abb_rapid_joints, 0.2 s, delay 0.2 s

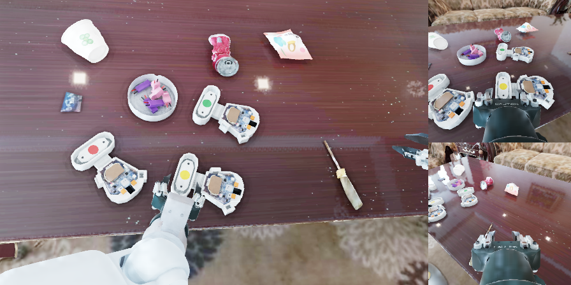R joints -5 2 -52 95 67 -11 -25, 488 -393 139, 58 40 -71, 57 -82 0, 45. L joints 13 -40 67 -112 -75 2 -49, 456 78 25, 72 -27 -64, -35 -94 0, 58. Camera 156 200 866, 41 -21 -89, -10 -98 19
T_ROB_R: MoveAbsJ [-4.8,1.6,-52.3,95.0,67.2,-11.0,-24.9], vmax, fine, tool0;
T_ROB_R: g_MoveTo 45.3;
T_ROB_L: MoveAbsJ [12.8,-40.2,67.3,-112.3,-75.2,1.5,-48.8], vmax, fine, tool0;
T_ROB_L: g_MoveTo 58.0;

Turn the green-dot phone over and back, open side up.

T_ROB_R: g_MoveTo 45.5;
T_ROB_L: MoveAbsJ [12.5,-39.1,66.9,-114.7,-75.8,2.5,-49.8], vmax, fine, tool0;
T_ROB_L: g_MoveTo 59.4;
